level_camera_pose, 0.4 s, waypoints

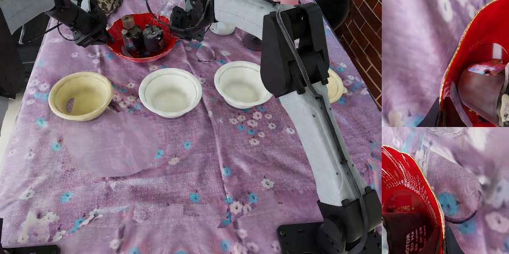R -28 515 683, -47 74 48, 87 48 11, 4. L -219 519 650, 44 81 38, 83 -53 16, 4. Camera 557, 3 83 56, 100 -4 0
R493629421453574548587548511004 L445630412544581538583447516004

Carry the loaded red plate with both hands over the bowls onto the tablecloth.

R493629421452573549586549512036 L445631412544582537584448517036
